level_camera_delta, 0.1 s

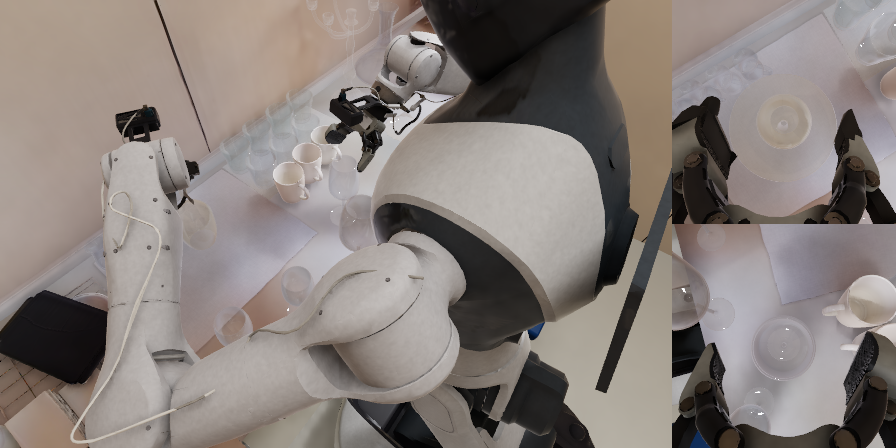R 16 600 651, -57 71 -41, -60 -2 80, 107. L -334 565 558, -27 70 66, 93 0 37, 87. Camera 815, 0 79 61, 100 0 0

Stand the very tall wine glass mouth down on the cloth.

R501535498498500499501 L501515500499500499474
